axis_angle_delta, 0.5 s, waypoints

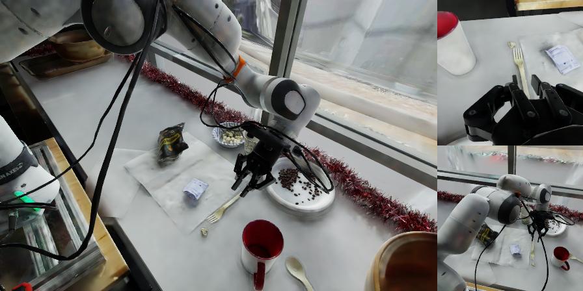R 440 -322 50, -76 1 -65, 4 100 -4, 32. Camera 121 -571 571, 51 55 -66, 74 -67 1

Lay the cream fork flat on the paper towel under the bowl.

position: -4.1 0.3 -3.7; rotation: 0.28 0.28 0.92 1.3; gripper: 3.3
